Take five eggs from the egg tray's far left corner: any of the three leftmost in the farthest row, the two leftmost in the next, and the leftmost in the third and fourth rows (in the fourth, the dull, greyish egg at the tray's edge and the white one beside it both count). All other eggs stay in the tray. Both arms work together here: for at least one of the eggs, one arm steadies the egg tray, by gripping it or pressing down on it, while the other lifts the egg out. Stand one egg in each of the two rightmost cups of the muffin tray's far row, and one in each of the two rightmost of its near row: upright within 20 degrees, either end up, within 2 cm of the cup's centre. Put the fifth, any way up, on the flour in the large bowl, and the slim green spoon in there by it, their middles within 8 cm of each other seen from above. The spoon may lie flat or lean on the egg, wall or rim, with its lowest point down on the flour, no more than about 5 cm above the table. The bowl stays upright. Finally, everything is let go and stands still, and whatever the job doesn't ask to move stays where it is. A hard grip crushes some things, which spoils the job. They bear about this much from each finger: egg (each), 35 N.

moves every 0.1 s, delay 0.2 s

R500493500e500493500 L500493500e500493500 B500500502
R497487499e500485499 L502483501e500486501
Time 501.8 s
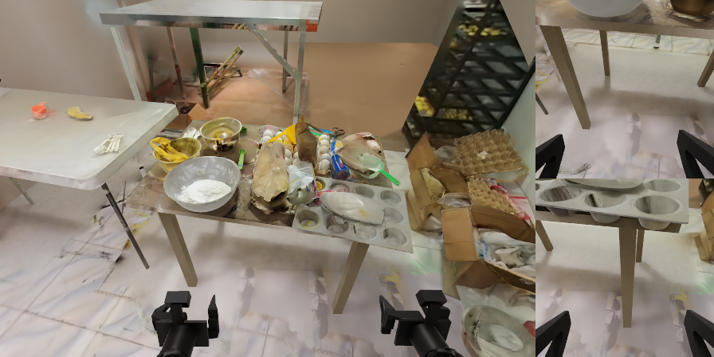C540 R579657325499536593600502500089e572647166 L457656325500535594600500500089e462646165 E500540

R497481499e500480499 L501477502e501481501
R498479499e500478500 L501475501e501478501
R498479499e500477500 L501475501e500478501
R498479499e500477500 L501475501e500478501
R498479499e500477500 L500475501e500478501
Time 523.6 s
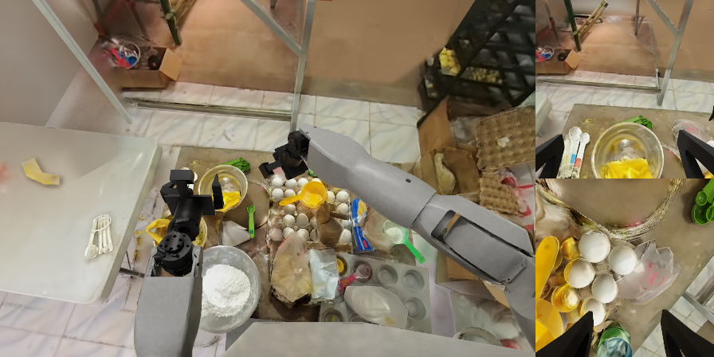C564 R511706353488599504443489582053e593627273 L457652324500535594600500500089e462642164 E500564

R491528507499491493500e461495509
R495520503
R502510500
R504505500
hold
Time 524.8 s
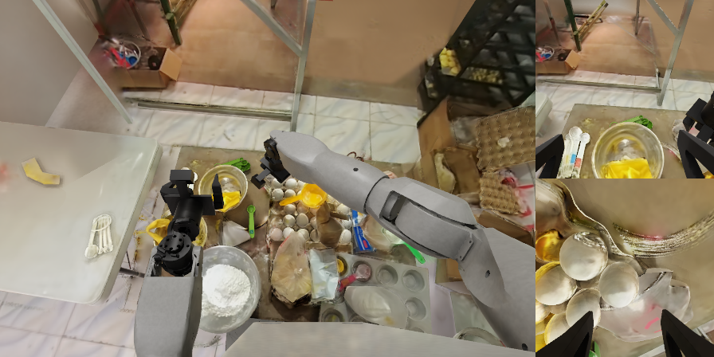C564 R508720355500600501429499571053e575625280 L457652324500535594600500500089e462642164 E500564

R500514497
R498512498
R498510498
R498508498
R499504499500500500495
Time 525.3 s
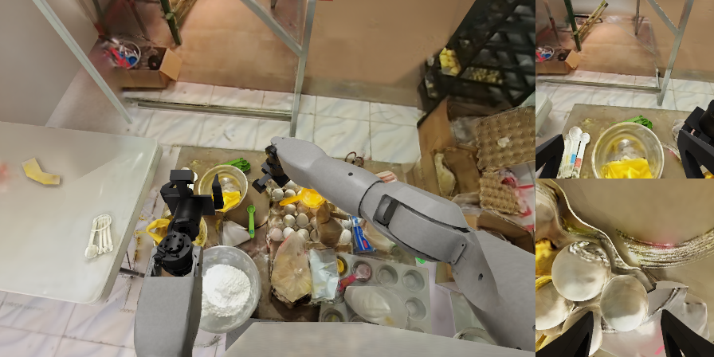C564 R508727354500600501430499571053e572626279 L457652324500535594600500500089e462642164 E500564

R499501499500500500495
R499499499500500500492
R499499499500500500492
R500499499500500500492
R499499499500500500492
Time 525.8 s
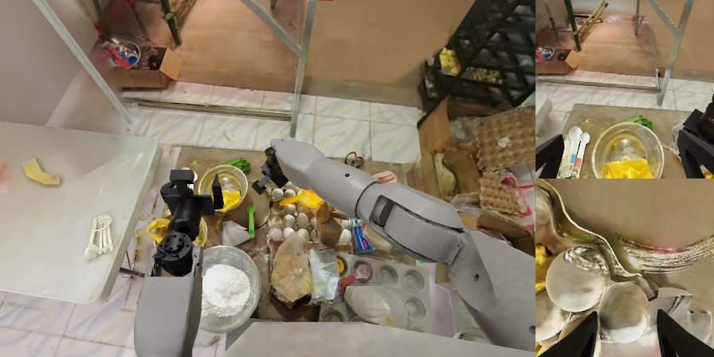C564 R508728354500600500430499571042e571626278 L457652324500535594600500500089e462642164 E500564

R500499500500500500492
R500499500500500500493
R499499500500500500495
R499499500500500500495
R499499500500500500506
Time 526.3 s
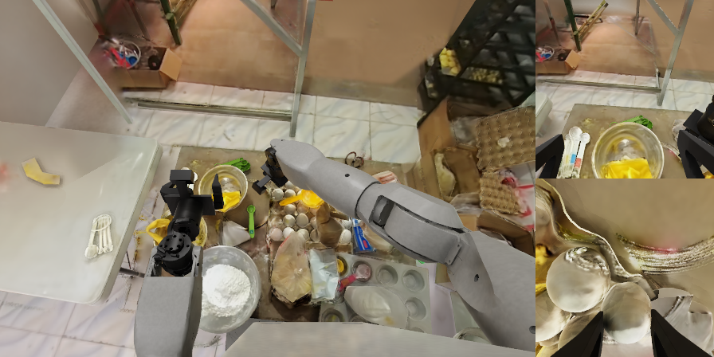C564 R508728354500600500430500571036e571627278 L457652324500535594600500500089e462642164 E500564

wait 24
R500488500
R500478500
R501467501
R502464502
R502450505500503500500
R503438507501505500500 Le492498500
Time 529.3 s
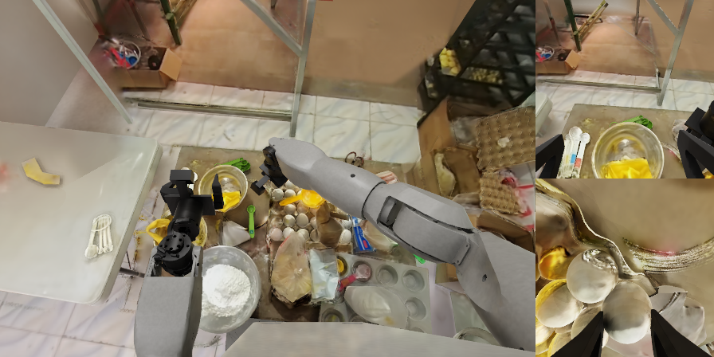C564 R508721351501600499429501570036e578626279 L457652324500535594600500500089e462642164 E500564

R513438505502506501500 Le491498500
R526445502501506501500
R553467496500506500500
R571485493500507499500
R582494487500508499500 L505508497496500500460
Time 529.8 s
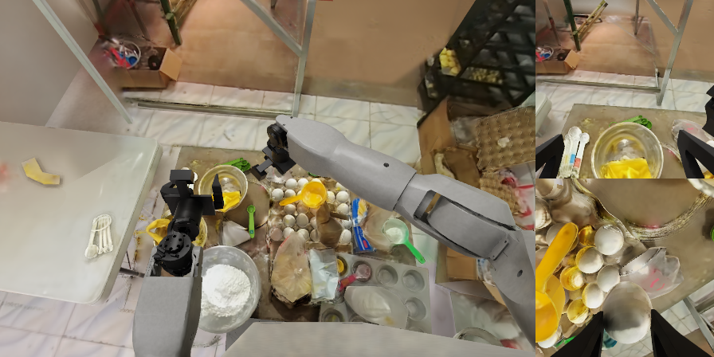C564 R514695351499600501435499576036e595622278 L457652324500535594600500500089e461642164 E500564

R585498481499508499500e567494467 L510516495491500500460
R583497473499508499500e567492461 L520532490484500500472
R583495467499508499500e567489457 L525543487479500500493
R576496459499507500500e565486453 L531551485475500499500
R556497467499505499500e548488464 L519530492485499499500e504503510
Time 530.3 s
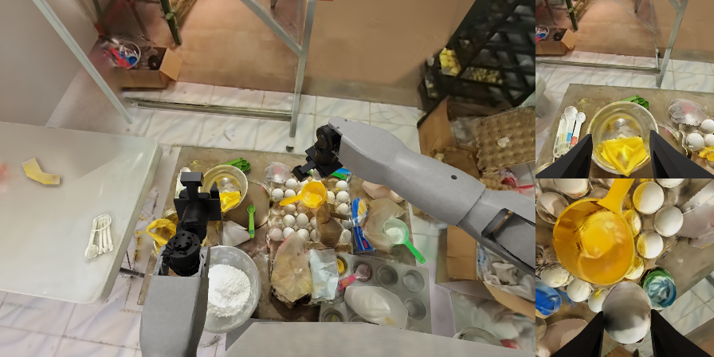C564 R544694346500600501443500582036e618620269 L462661321500550587600500500045e462642165 E500564

R554498462499506499500e547486461 L519530493485499500500e505504513
R536498473500504500500 L512520495490501501500
R534499467500504500500 L516533492484500501500
R521498476 L512521495489500500500
R530497466499503500500 L524532492484500499500
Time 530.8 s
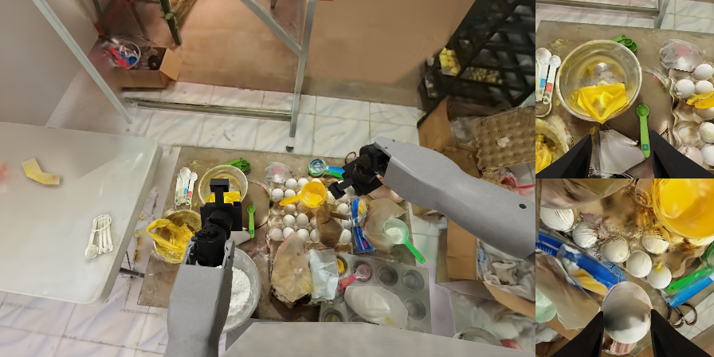C564 R569694330500600501452499588036e640614252 L472681314499575566600501501046e464645170 E500564

R525498476499503499500 L516519495489500499500e414505529
R531498463499504499500 L514542490480501502500e401506547
R522499473499503500500 L504540490482501504500e418503543
R527499460499503500500 L510555487476501504500e429503555
R521499473499503499500 L508542489481502503500e449501544
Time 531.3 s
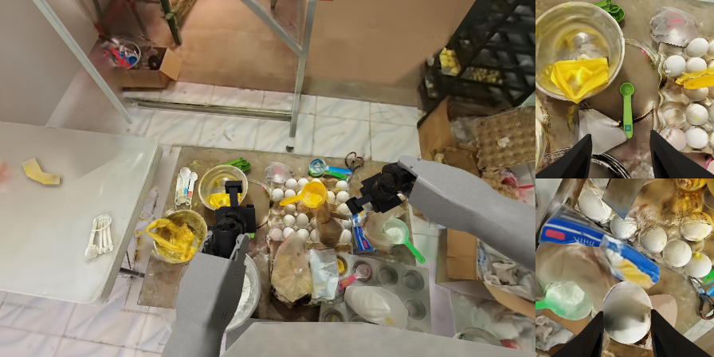C564 R580694316500600501456499590036e651608240 L481690313502584554600497502046e454647179 E500564

R524501456499504499500 L502550496487501503500e462499536
R526504447499505500500 L498553505496501503500e476499527
R519502453498503500500 L494534505
R520506450497504498500 L494529504
R507502470500503500500 L499516504
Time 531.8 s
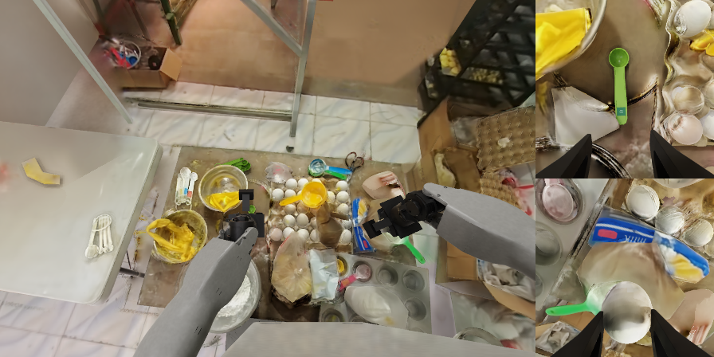C564 R589696300499600502462498592036e660601229 L485711311501592539600499500046e438648192 E500564

R506502457499503500500 L500528504
R507501469 L500517504
R510504461498503499500 L497520507e493499515
R509508457499504500500e508485477 L499522509e494499518
R506521464499504500500e501500480 L498522511
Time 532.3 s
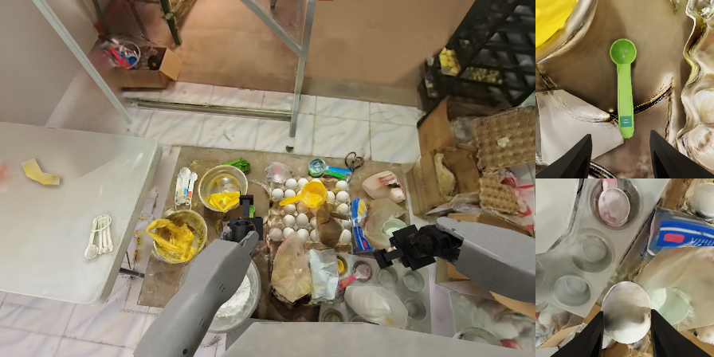C564 R594699283500600502467499595036e665594219 L484722312500592539600499501046e437648196 E500564

R504535472498504500500 L493517511
R500538486498503500500 L497507507
R496534497 L499500504
R496523503 L500499500
R496516502 Le492497505
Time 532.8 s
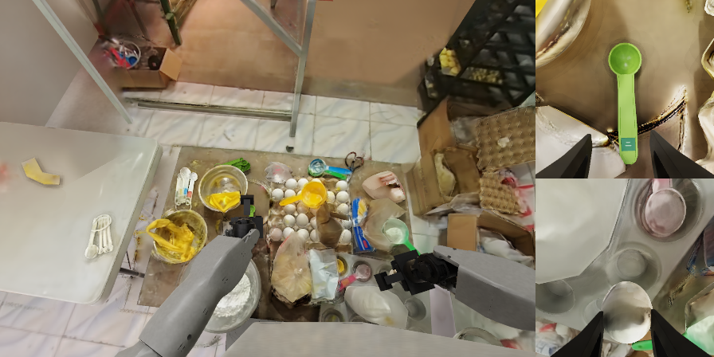C564 R597714270501600499473501596036e664596213 L484731315500592539600500501046e436648202 E500564

R499506502 Le492497505
R499500502 L498499501
R499497502 L495498503
R499497502
R499497502
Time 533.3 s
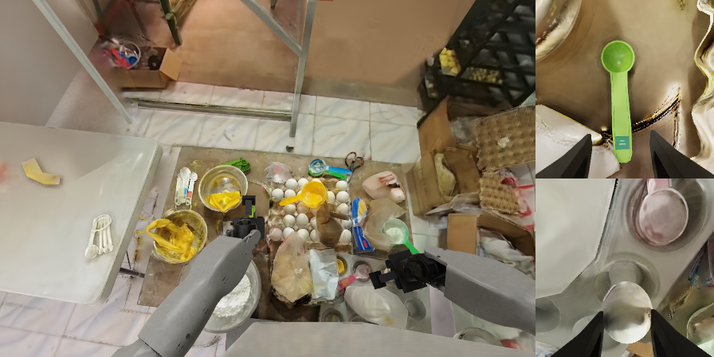C564 R597720272501600500474500597036e661601213 L485731315501592539600499500046e435648203 E500564

R499497501
R499498500
R500498500
hold
hold
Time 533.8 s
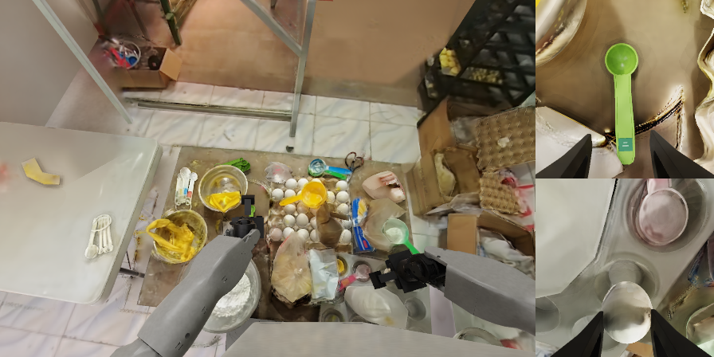C564 R597720272501600500474500596036e661602213 L484731315500592539600499500046e435648203 E500564

R501504499 L501504504500502500500
R502510497 L502508508500504500500
R501514498 L501511511
R501515498 L498512512
R499515497 L499513509
R499514498 L501514506
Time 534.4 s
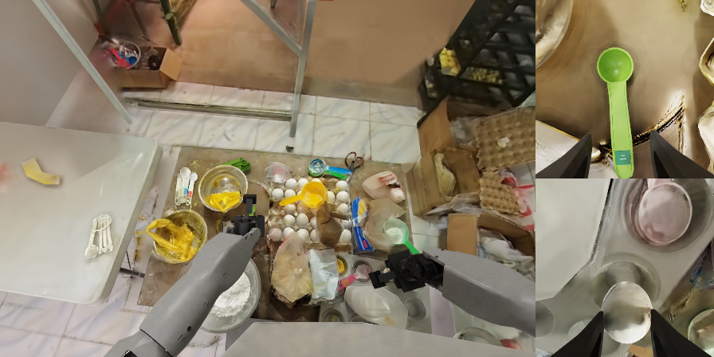C564 R597724272501600501474500596036e660603213 L484735319501592539600500497046e434648207 E500564

R500511499 L502510504e498498512
R500508499 L503507504e497498511
R500504499500500500514 L503502504500500499495
R500500500500500500512 L500500500500500500500 B500500500
R500500500500500500507 L500500500500500500504
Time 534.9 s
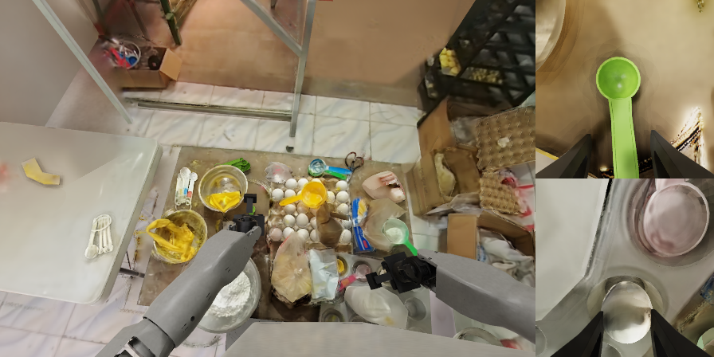C564 R597728272500600500474500596038e658607213 L485739320500592539600501497045e434648212 E500564

L499501498500500500505
hold
hold
hold
L500500499499500500495
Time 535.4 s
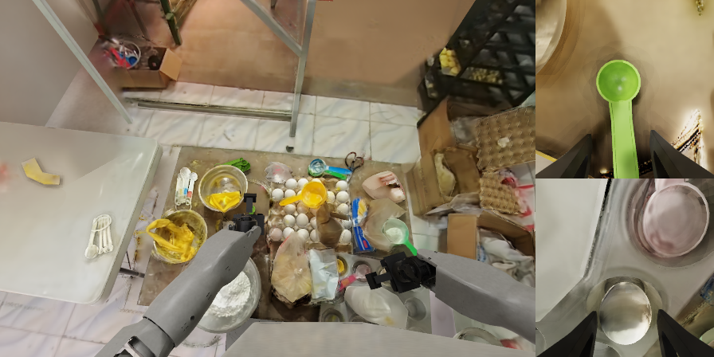C564 R597729272500600500474500596047e658607213 L485739320501592539600501497045e434648212 E500564

L500500500500500500495
L500500500500500500492
L500500499499500499492
L501500499499500499492
L502500499500500499492
L502500499500500499492
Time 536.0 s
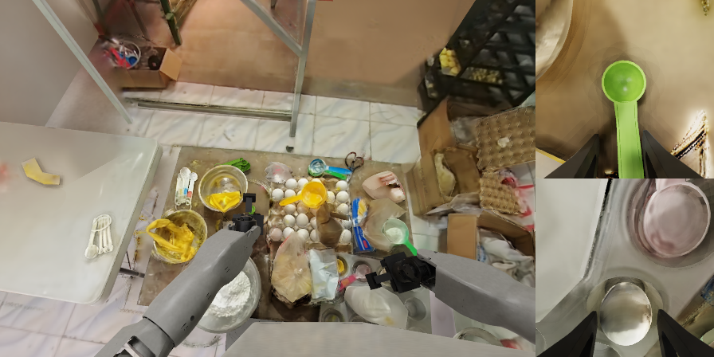C564 R597729272500600500474500596047e658607213 L483739321499592539600502497032e434648212 E500564

L502499500500500499492
L503499500500500499492
L504499500500500499492
L503499499500500499492
L501499499500500500493
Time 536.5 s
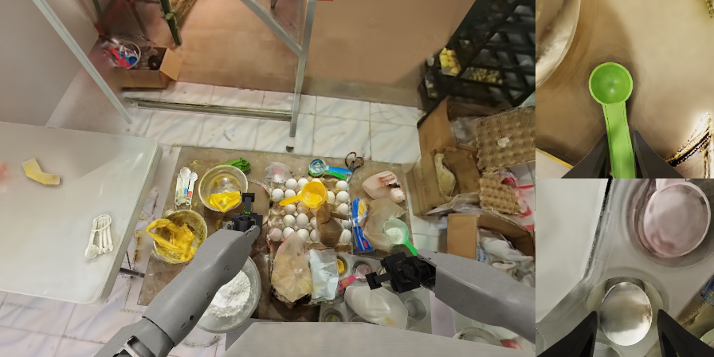C564 R597729272500600500474500596047e658607213 L483739321500592540600502497017e434648212 E500564

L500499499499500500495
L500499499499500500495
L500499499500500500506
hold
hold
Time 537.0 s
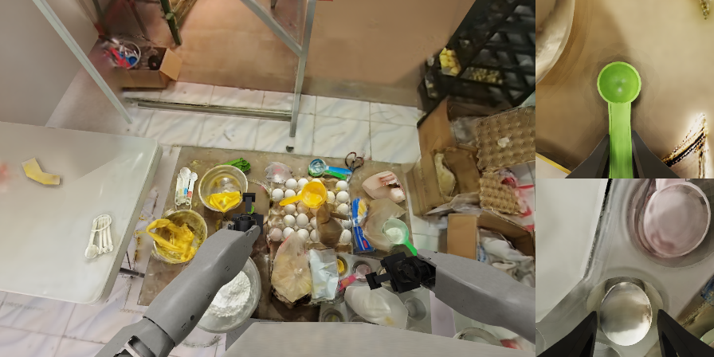C564 R597729272500600500474500596047e659606213 L484739321500592540600501498016e434648211 E500564

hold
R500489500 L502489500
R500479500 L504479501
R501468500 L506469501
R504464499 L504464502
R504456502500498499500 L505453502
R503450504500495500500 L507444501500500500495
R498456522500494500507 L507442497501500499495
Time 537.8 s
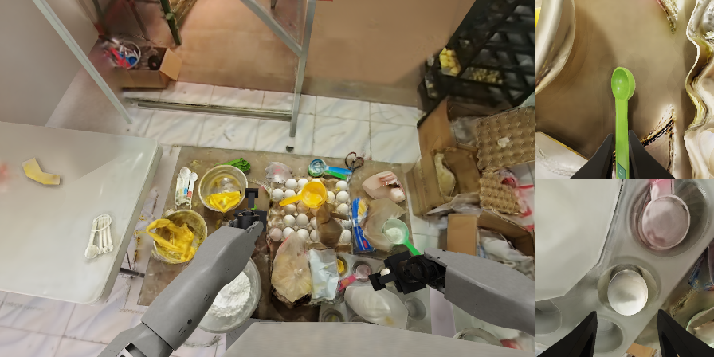C564 R596718271500600500472500596047e662601213 L487727321500592539600501497012e434648209 E500564

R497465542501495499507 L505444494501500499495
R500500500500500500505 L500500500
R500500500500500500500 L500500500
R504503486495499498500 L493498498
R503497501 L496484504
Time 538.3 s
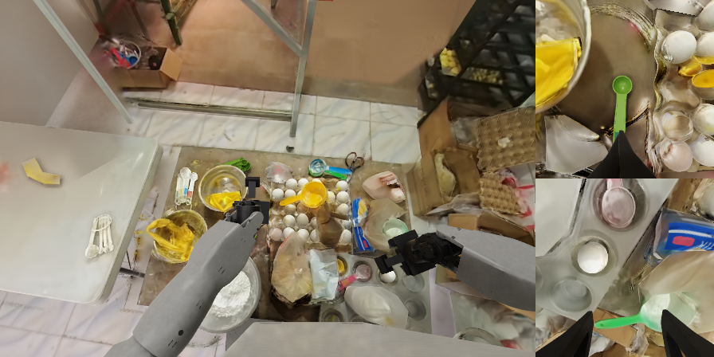C564 R595704280500600502466498594053e665595217 L489710320502592539600500497000e435648205 E500564

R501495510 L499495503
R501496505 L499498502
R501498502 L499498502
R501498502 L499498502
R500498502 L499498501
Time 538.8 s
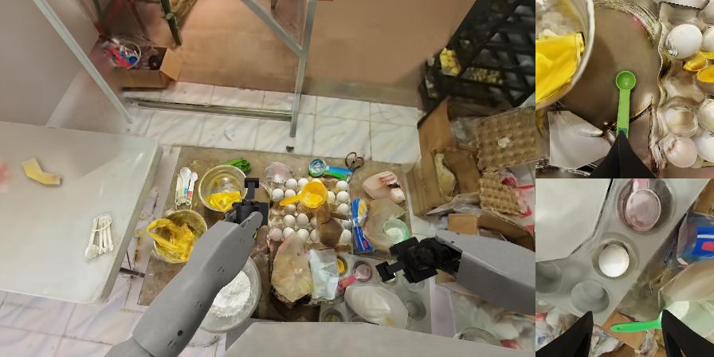C564 R596704276502600498466503594053e665594216 L488708320501592538600500497000e435648205 E500564

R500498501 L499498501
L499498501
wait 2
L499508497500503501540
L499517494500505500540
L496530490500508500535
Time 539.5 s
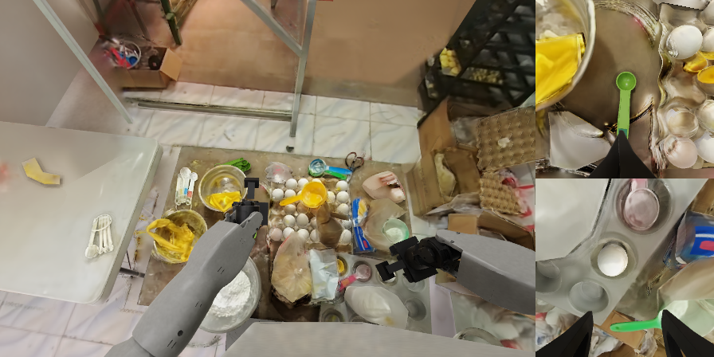C564 R596704277502600498466502594053e665594216 L488709320502592539600500496011e433647205 E500564

L493537489501510501515
L492535495500508502505e474489517
L492530503500504501500e484493521
L495519512
L494513514
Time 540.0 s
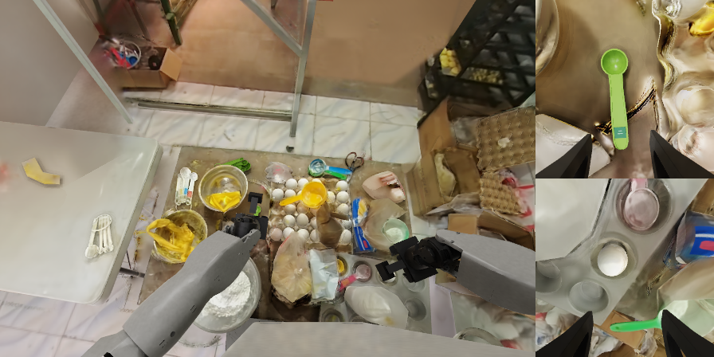C564 R596704277502600498466502594053e665594216 L489725314507592538598499482046e425645208 E500564

L500506506
L505501501e500499506
L504499499e498498504
L502499500
L499498502
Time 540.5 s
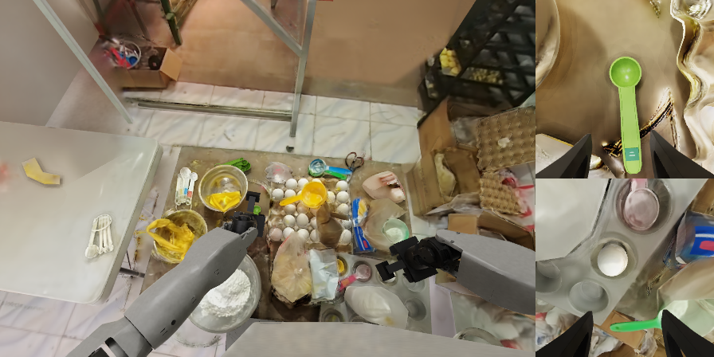C564 R596704277502600498466502594053e665594216 L487730318507592539598500482046e423644213 E500564

L499498502
hold
hold
hold
L501505500
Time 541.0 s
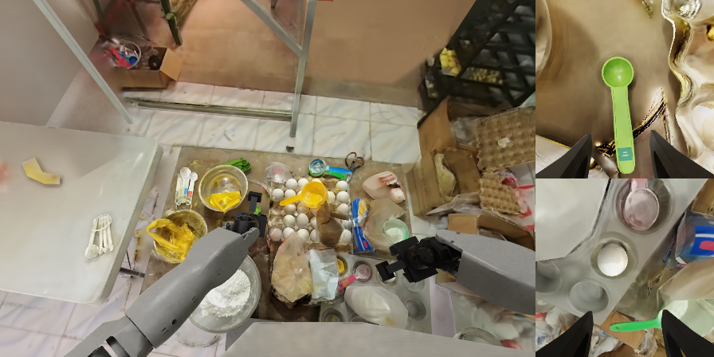C564 R596704277502600498466502594053e665594216 L488730318508592539598499482046e423644214 E500564

L501511500
L500515502
L501516502
L504514504
L504512506e503499513
L503509505e501498512
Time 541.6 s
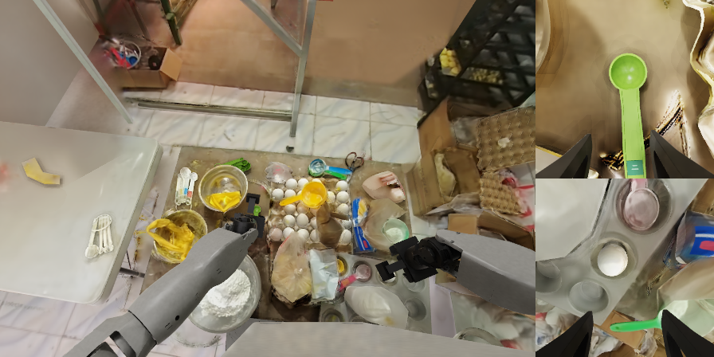C564 R596704277502600498466502594053e665594216 L486736319506592539599500483046e424644215 E500564

L501506505
L499502504500500500495
L500501501500500500495
L499501500500500500492
L499501500500500500492
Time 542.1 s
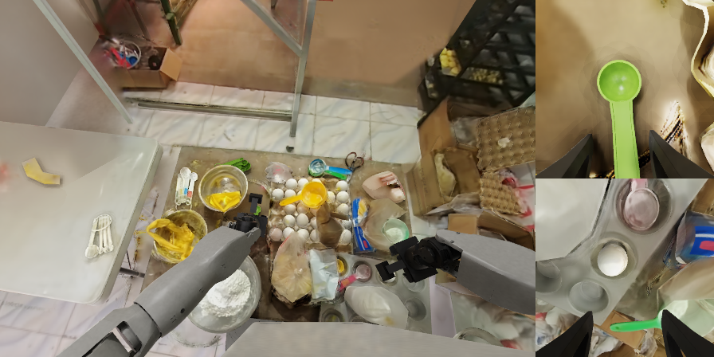C564 R596704277502600498466502594053e665594216 L488739320507592539598500482043e425645219 E500564

L500501499500500500492
L501501499500501500492
L502501499500501499492
L502500499499500499492
L503500499499500499492
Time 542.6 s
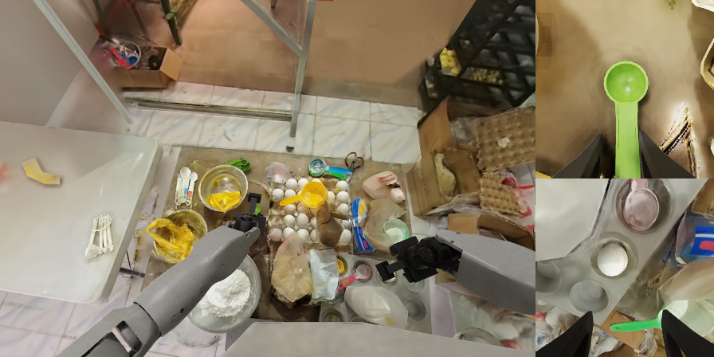C564 R596704277502600498466502594053e665594216 L487739321505592540598502483025e425645219 E500564

L503500499500501499492
L504501498500501499492
L504500498500500499493
L503500498499500499495
L502500498499500500495
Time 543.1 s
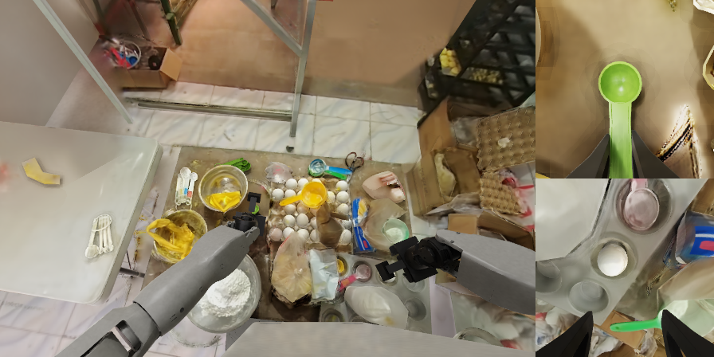C564 R596704277502600498466502594053e665594216 L486739321506592540598502482016e425644219 E500564

L500500498499500500506
hold
hold
hold
R498494508502500501500 L500489499
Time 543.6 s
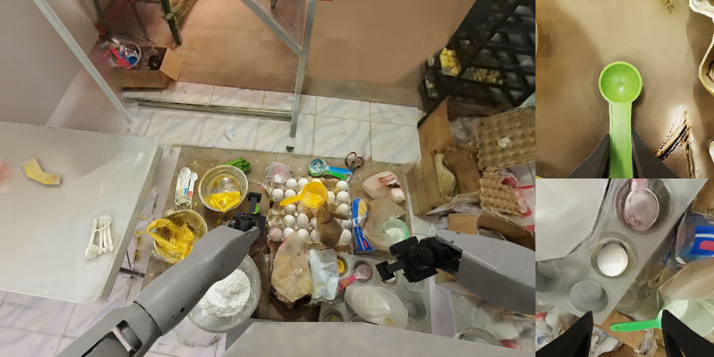C564 R596704277502600498466502594053e665595217 L487739321506591540598501483016e425645219 E500564

R495490517503500502500 L500478499
R490485540502497501500 L499467502
R486482561501494501500 L496462503
R476481578503493501500 L492451503
R471482578503493501500 L492440503
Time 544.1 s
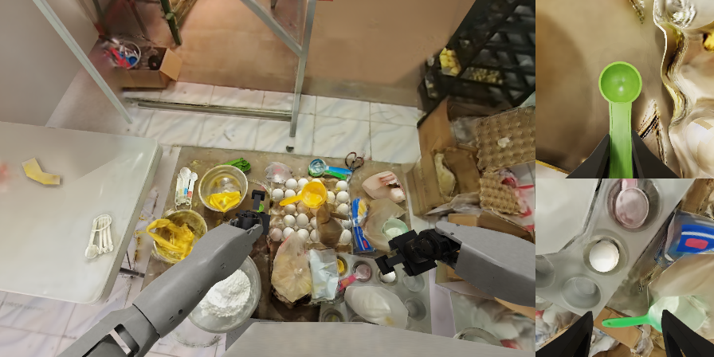C564 R595701284501600497463503593053e663596220 L491731320509592538598498481016e424644218 E500564

R463487568502493502500 L494440497502501501500e478490493
R472493543502496502500 L496465496e480490499
R470495538501496501500e473523525 L492469493
R483499521499497499500 L489479497
R471500533500496500500 L491480489502513500500
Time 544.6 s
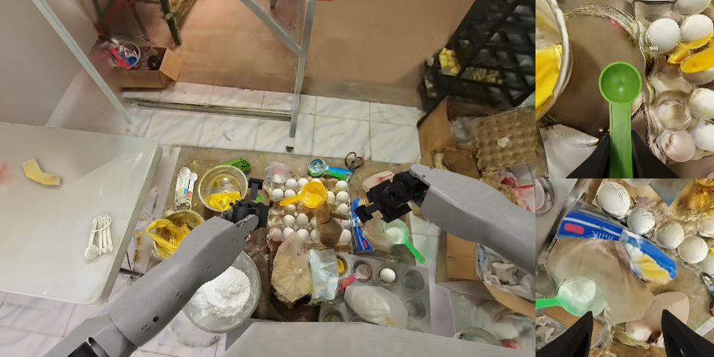C564 R582695316500600500453500588053e650610238 L488709318508592538598500481016e415640216 E500564

R473496526500496501500 L490493490501513501500e461476513
R467495537501496501500 L479491482501520503500e441460519
R476497525501497501500 L477488497503513503500
R469498534502496501500 L475486491504518502500e451459517
R475498522500496500500 L482491492503513502500e463467516
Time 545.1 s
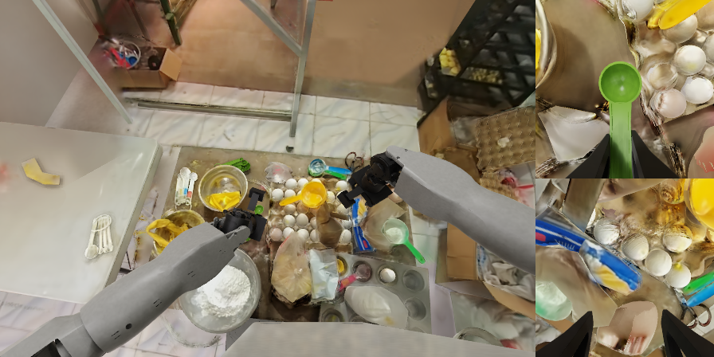C564 R571695328500600500449500586053e640617248 L488706310517593534593497462016e403633218 E500564

R464500532500496500500 L483493477502521501500e457457516
R448500536500494501500 L475491475503526501500
R435502542501492501500 L469491471503530502500e454445511
R422504534501491501500e434513538 L465492468503532503500e457444509
R417507527500491501500e430512535 L468490468504533502500e464448506
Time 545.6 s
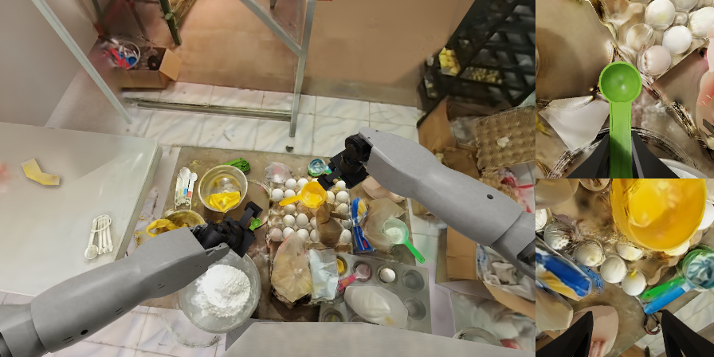C564 R554696344500600500442500581053e622622262 L482704296530592526571496430016e384615223 E500564

R422512520500492501500e433509529 L470490469504532501500
R428514516500492500500e436506525 L472491472504529501500
R448525512500493500500e448506516 L477495479503527501500
R467534507500494501500e460506508 L482499481503525501500
R488537501499497500500 L491516493503514500500
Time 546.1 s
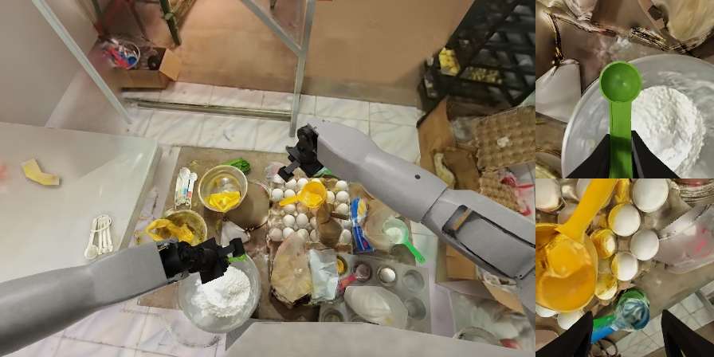C564 R524703353499600501432499574053e599626273 L469704275539592507523497403016e371597225 E500564

R503537498 L494532499502504500500
R506530497 L497538503
R501522496 L503535499
R497511496 L504526500e511518497
R495504497 L502519503e509514496
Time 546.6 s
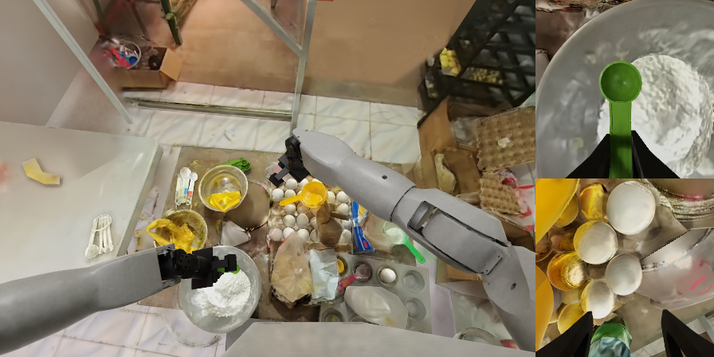C564 R523718354500600500431500572053e588628275 L466718272540592502510498401016e372598226 E500564

R498501497 L501509501
R499500498 L500502499
R500501498 L500497503
R501501498 L500497504
R500501498 L500497503
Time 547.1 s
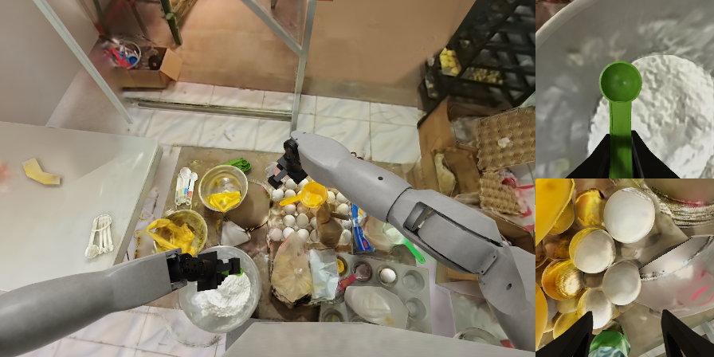C564 R522719354500600500431500572053e586628274 L467724272540592503510499401016e375604226 E500564

L500496503
L500497502
L501498501
L500498501
hold
hold
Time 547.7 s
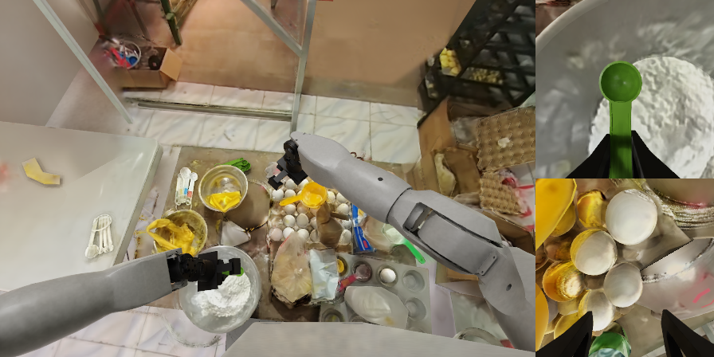C564 R522719354500600500430500572053e586629274 L468723273540592503510499400016e375604225 E500564

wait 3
R500504498 L500505497
R501510496 L499510495
R501514495 L498515495
R500515495 L498517497
R500513497 L502516498
R499511499 L503515498
R499508500 L501512498
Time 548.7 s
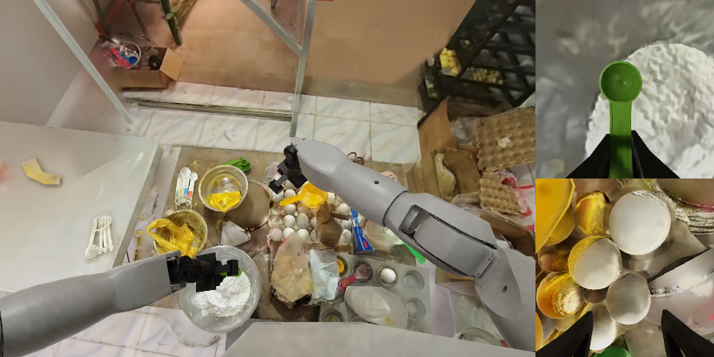C564 R522725352500600500430500572053e584630273 L466729272540592504510500400016e376605225 E500564

R499507500 L500510498
R499503500500499500495 L500505499500500500514
R500500500500499500495 L500503499500499500513
R500498500500500500492 L500502498500499500509
R500498501501501500492 L500502497
